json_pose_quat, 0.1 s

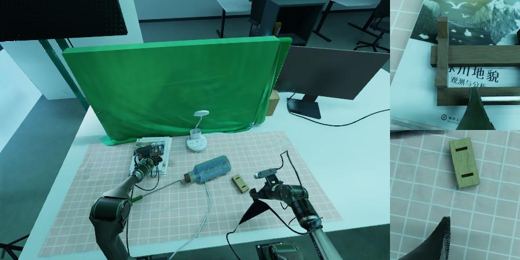R 230 -282 160, 41 8 -91, 19 -98 0, 99. L 480 264 82, 62 13 -77, 20 -98 0, 45. Camera -42 31 916, 66 -4 -75, -8 -100 -2
{"right": {"position": [0.230, -0.282, 0.160], "rotation": [0.022, -0.972, -0.094, -0.213], "gripper": 0.099}, "left": {"position": [0.480, 0.264, 0.082], "rotation": [0.034, -0.937, -0.096, -0.335], "gripper": 0.045}}

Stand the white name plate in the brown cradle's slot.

{"right": {"position": [0.230, -0.281, 0.160], "rotation": [0.022, -0.972, -0.094, -0.212], "gripper": 0.100}, "left": {"position": [0.480, 0.264, 0.078], "rotation": [0.034, -0.937, -0.098, -0.334], "gripper": 0.040}}
